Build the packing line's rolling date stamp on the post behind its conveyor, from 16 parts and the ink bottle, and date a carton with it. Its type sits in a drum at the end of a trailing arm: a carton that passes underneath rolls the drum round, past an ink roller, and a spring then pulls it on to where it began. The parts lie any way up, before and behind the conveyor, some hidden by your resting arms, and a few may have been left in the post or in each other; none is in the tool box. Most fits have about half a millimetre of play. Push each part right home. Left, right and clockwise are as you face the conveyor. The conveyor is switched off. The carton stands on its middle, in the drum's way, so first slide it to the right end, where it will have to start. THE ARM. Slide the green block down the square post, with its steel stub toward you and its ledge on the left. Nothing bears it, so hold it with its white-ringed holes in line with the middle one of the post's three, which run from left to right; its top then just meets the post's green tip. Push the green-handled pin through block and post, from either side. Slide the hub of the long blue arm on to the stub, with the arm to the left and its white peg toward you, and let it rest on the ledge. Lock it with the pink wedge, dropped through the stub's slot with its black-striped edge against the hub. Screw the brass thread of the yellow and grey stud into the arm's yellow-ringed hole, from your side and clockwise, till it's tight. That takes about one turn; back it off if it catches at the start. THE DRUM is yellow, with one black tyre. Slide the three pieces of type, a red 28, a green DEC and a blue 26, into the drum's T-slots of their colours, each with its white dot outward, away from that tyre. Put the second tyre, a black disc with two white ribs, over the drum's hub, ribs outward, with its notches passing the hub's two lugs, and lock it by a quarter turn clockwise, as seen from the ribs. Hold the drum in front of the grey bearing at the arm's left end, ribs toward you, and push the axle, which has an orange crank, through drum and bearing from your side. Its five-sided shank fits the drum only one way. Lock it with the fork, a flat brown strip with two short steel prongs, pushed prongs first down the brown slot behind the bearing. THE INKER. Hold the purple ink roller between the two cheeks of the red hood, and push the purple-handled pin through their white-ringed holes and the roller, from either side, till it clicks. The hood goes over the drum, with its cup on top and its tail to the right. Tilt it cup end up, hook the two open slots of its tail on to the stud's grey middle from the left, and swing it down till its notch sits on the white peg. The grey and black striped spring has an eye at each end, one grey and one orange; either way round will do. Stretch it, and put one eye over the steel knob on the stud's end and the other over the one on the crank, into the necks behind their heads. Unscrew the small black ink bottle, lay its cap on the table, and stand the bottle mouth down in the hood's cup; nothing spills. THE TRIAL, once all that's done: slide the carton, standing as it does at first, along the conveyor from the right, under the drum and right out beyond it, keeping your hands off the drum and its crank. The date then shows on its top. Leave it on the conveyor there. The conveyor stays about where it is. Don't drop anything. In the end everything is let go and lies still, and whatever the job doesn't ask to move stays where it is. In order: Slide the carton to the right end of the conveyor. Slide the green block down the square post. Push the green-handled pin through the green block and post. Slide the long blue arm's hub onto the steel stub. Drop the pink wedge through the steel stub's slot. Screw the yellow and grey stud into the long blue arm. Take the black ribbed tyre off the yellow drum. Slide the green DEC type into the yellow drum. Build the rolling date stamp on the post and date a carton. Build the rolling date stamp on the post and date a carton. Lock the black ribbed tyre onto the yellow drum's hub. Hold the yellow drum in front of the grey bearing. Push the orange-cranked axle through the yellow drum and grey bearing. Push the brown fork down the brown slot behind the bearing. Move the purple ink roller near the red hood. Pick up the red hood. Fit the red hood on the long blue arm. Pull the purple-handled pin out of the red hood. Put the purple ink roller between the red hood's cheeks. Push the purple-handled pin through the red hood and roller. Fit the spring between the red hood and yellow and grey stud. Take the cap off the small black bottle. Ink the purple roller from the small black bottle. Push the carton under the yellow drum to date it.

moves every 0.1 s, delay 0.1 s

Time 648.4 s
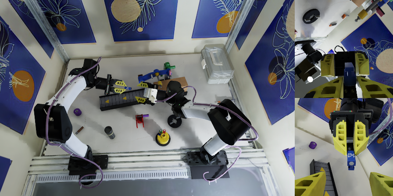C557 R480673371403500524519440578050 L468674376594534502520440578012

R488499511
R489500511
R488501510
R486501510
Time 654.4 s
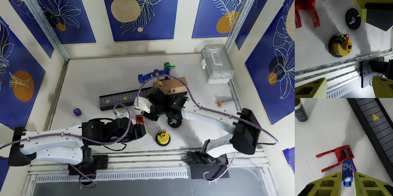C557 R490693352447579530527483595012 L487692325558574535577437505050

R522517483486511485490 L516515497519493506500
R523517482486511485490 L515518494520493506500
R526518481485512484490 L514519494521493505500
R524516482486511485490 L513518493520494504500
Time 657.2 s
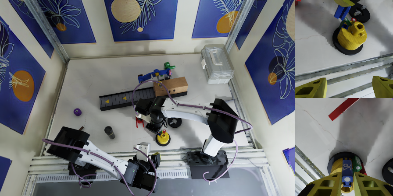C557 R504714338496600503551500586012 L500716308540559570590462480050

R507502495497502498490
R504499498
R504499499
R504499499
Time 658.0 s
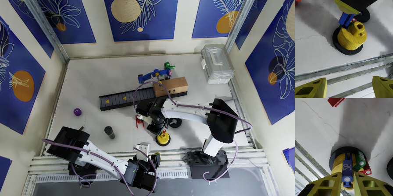C557 R506715336498600499552501585012 L500716308540559570590462480050

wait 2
R500501502
R500503504501501500490
R501505504
R501507504
R500507504
R499505504
R497504505
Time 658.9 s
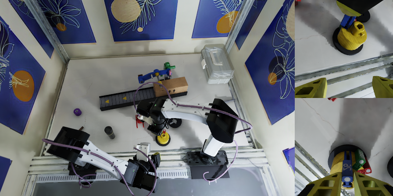C557 R507716336499600499552501585012 L500716308540559570590462480050

R497504505
R497504505
R497504505
R497503504
R498503503
R498501502
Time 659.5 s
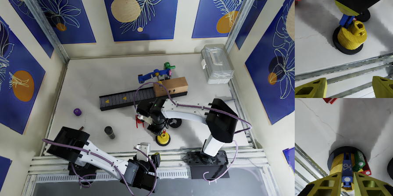C557 R506717336499600499553501585012 L500716308540560569590462480050

hold
hold
hold
hold
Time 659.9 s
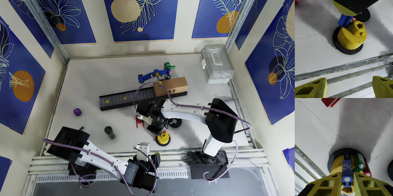C557 R506717336498600500553501585012 L500716308540560569590462480050

R500500500
R499501499501499500490
R499502499
R499503499
R500505500
R501508500
R502508499
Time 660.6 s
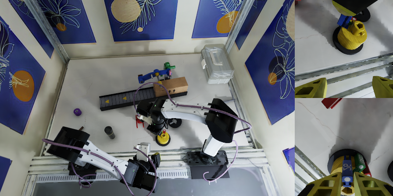C557 R506717337497600500553501585012 L500716308540560569590462480050

R502507499
R502507498
R502507498
R502507498
R502508499
R502508499
R502507499
R501501499
R500494500
R500487499
R499480499
R499484499
R501491499
R503498498
R503501498
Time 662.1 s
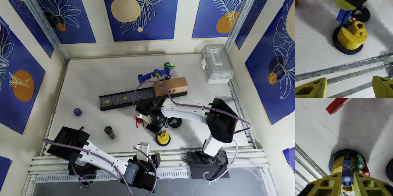C557 R505715337497600500553502585012 L500716308540560569590462480050

R503502498
R503502498
R502502499
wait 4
R502503499
R503506499501500498490
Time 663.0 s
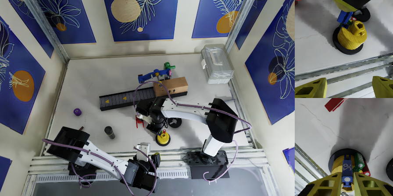C557 R505716337497600500553501585012 L500716308540560569590462480050

R503506499
R501503500
hold
hold
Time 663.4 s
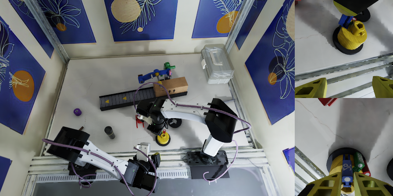C557 R506717337499600500553501585012 L500716308540560569590462480050

hold
hold
R499500499
R498501498
R498501498
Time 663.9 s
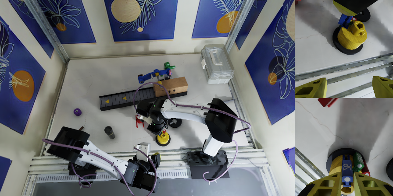C557 R506717337499600501553500585012 L500716308540560569590462480050

R499502499
R500505500
R500508500
R500507500
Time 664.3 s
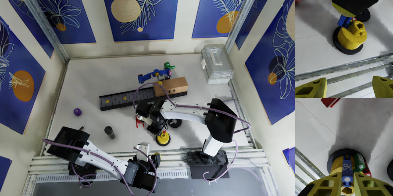C557 R506718336499600501553500585012 L500716308540560569590462480050

R499504500
hold
hold
hold
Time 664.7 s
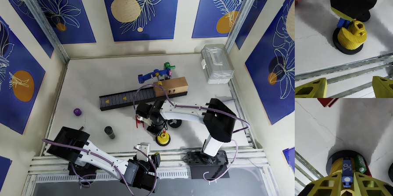C557 R506719336499600501553500585012 L500716308540560569590462480050

R500503500
R500505500
R500508500
R499509500
R499509500
R499509500
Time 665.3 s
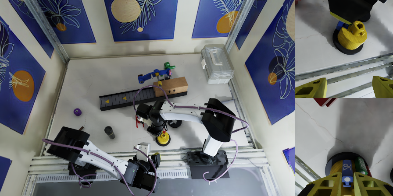C557 R506722336499600501553499585012 L500716308540560569590462480050

R499505500
R499503500
R500502500500499500522
R500502500500499500522
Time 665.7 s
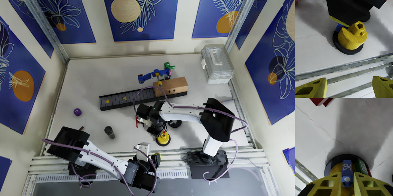C557 R506723336499600501553499585014 L500716308540560569590462480050

R501502500500499500518
hold
hold
hold
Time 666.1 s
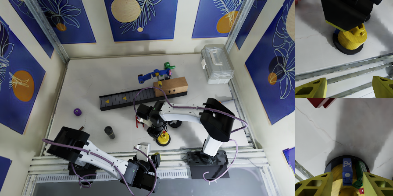C557 R506723336499600501553500585033 L500716308540560569590462480050

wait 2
R500493500
R500487499
R501482499
R501476499
R499477500
R499479500
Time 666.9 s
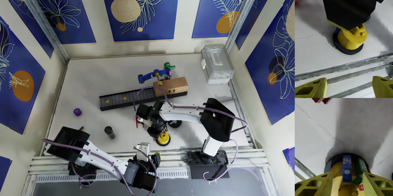C557 R506722336500600501553499585033 L500716308540560569590462480050

R500483500
R500484500
R499484500
R498484501
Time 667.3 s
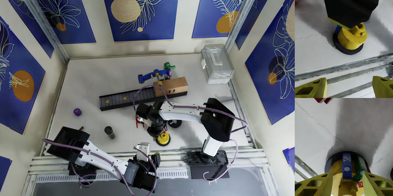C557 R506721336501600500553499585033 L500716308540560569590462480050

R498486501
R499490500
R500496499
hold
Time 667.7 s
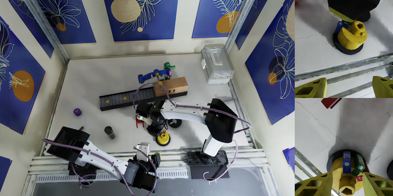C557 R506717336499600501553500585033 L500716308540560569590462480050

hold
hold
hold
hold
R509490509500494500540
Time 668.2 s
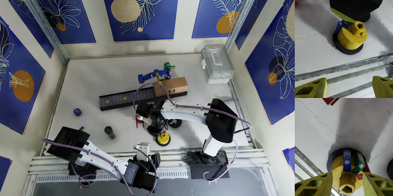C557 R506717336499600501552499585033 L500716308540560569590462480050

R520480518500488500540
R529477525500482499540
R536479530500479499521
R528489519499482498512
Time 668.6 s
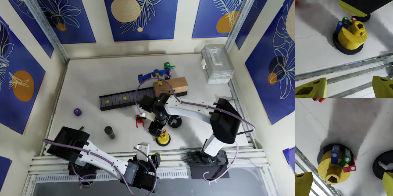C557 R510712342498600502543499590086 L500716308540560569590462480050

R529496517499479497500
R531498519499477498500
R534501522499476499500
R534504521499478499500
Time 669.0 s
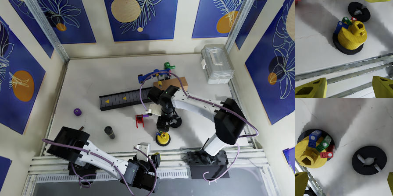C557 R519710349499600502526498597093 L500716308540560569590462480050

R529508514498479498500
R520510505497484498500
R517513503497487498500
R515515502498490499500
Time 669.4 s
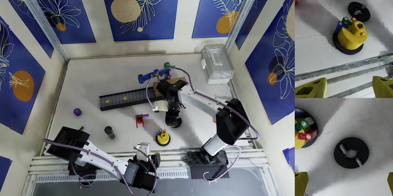C557 R526709355499600503508497600093 L500716308540560569590462480050

R515517503498492499500
R512516505499494500500
R509514506499495501500
R508514506500496501500
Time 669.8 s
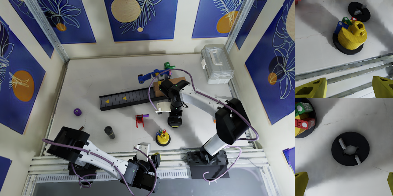C557 R529712356500600501499499600093 L500716308540560569590462480050

R509515506499496500500
R509515505499496500500
R508514504
R506514502
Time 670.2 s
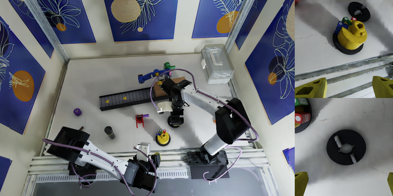C557 R531713358500600502494498600093 L500716308540560569590462480050

R505513501
R504512500
R504512500
R504512500
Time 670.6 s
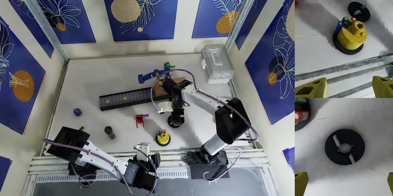C557 R531713358500600503492497600093 L500716308540560569590462480050

R504510500
R502507500
R500505500
R499503499
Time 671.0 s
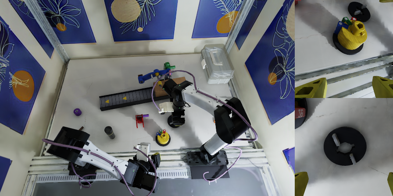C557 R532715359500600502494498600093 L500717308540560569590462480050

hold
hold
hold
R499510498
R499518497499501500500
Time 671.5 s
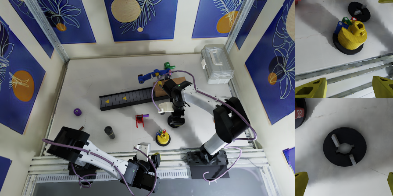C557 R532716359500600502494498600093 L500717308540560569590462480050

R498519497
R496517500
R495512503
R495511503
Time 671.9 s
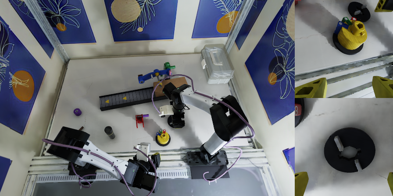C557 R533722357502600500494500600093 L500717308540560569590462480050

R496510502
R496509502
R496509502
R496509501
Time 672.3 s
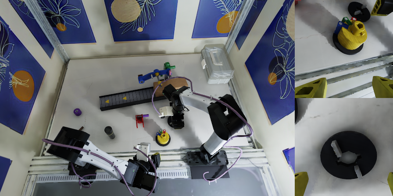C557 R533726358501600500494500600093 L500717308540560569590462480050

R496509501
R497505501
R497502501
R497500500
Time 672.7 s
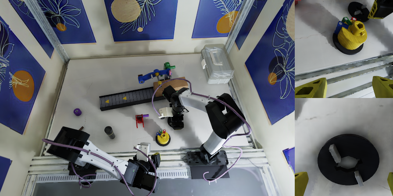C557 R533728358501600501494499600093 L500717308540560569590462480050

R497500500
R497500499
R498500499
R498500499
R498503499499502500500
R498507499
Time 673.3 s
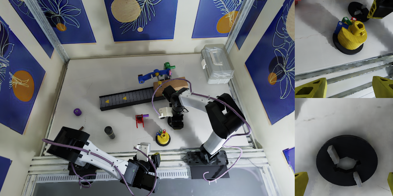C557 R533728358501600501494499600093 L500717308540560569590462480050

R498506499
R499507499
R498507500
R498507500
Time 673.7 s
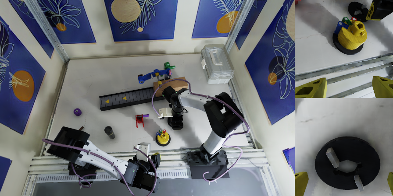C557 R533730358501600500495500600093 L500717308540560569590462480050

R498508500
R498508500
R498507500
R498505500
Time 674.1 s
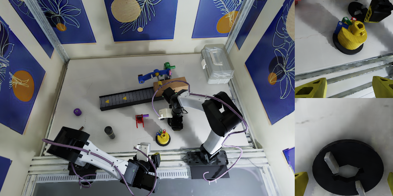C557 R533733358501600500495500600093 L500717308540560569590462480050

R498502500
R498501500
hold
hold
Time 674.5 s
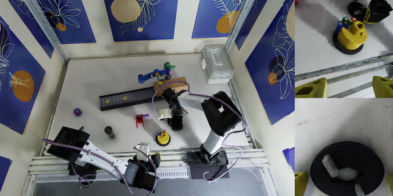C557 R532733358501600501495499600093 L500717308540560569590462480050

hold
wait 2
R499500499499500500480
R499500499500500500480
R500500500500500500488
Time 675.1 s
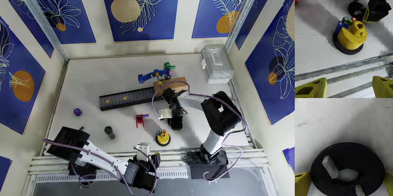C557 R532734358501600500496500600084 L500717308540560569590462480050

R500500500500500500489
R500500500500500500490
R500500500500500500490
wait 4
R500492500 L488496508499497504500
R500484500 L476492517498494508500
R500480500 L470489520497493509500
R497470496 L464483523495492509500
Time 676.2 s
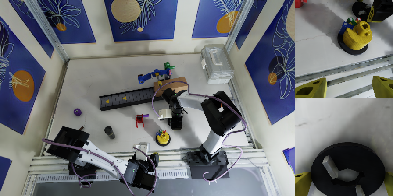C557 R533733358501600500496500600084 L497717310536561570592467482050

R493461493 L461481524493493509500
R490454491 L457482526493493511500
R493461493 L465489519495495510500
R492464487501502501490 L462493518495497512500
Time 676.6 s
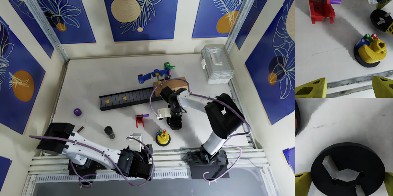C557 R530726356501600500495500600084 L488710317527567569595469492050

R490465480500503500490 L459494519494497513500
R485460475 L453490523493496512500
R489464483501503501490 L462492517495498510500
R490466481501504501490 L461494515495500510500
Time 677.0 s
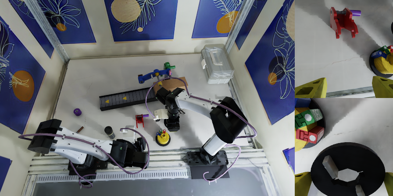C557 R525719350501600499494501600084 L479706324519572567597475500050

R490469476501505501490 L459495516494500511500
R485466470501504501490 L453492521493499511500
R489470479502504502490 L464493514494501509500
R490475481502505502490 L464495512494502509500
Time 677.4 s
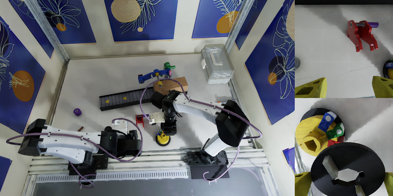C557 R520714342501600499494501600084 L469703330512575565598479506050

R490481479502506501490 L462497513493502509500
R485482473502504501490 L456495517493501508500
R489482481502504502490 L466496511494503507500
R493489491503505503490 L468496509494505506500
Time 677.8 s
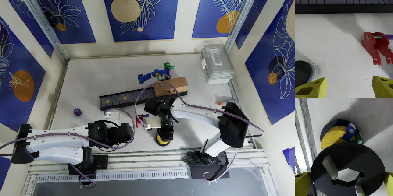C557 R516712334502600498496502600084 L458699337507578562598483511050

R496497497503505503490 L467497511494505506500
R496504497503503503490 L461494516494504505500
R497504498503502503490 L471496509495505504500
R497505501503502503490 L474496508496507504500
